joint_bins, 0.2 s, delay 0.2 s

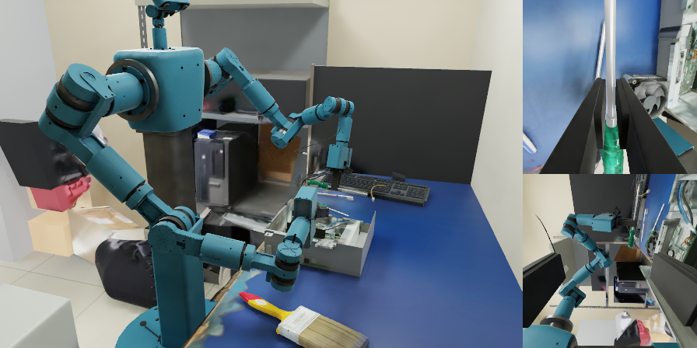R joints 138 -94 77 33 -80 83 -10, 522 -73 194, -5 100 2, 0 2 -100, 72. L joints -128 -75 128 -91 -51 100 -34, 528 286 101, -4 -32 -95, -18 -93 33, 8. Camera 753 -1146 671, -32 88 -34, 94 34 0

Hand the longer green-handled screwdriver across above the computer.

128 128 128 128 128 128 128 254 125 111 122 161 95 102 153 0
